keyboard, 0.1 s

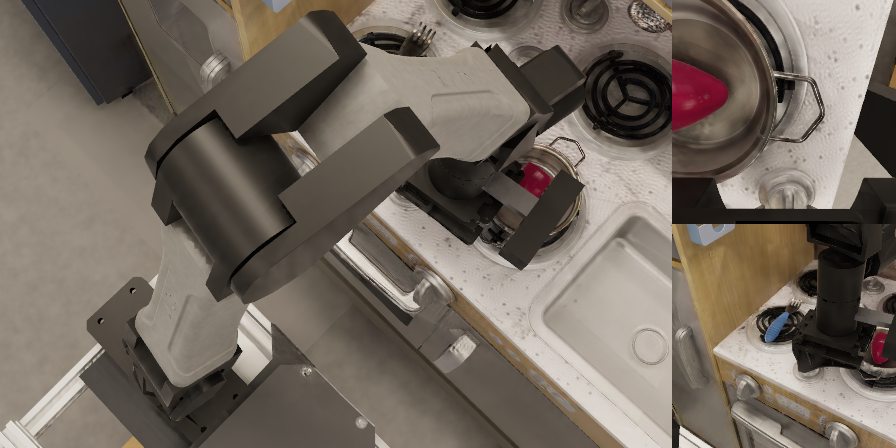R 77 798 259, -2 100 -1, -61 -2 -79, 36. Camera 824, 0 97 25, 100 0 0

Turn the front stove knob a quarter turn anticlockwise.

> d2 r1 s1 e1 x2
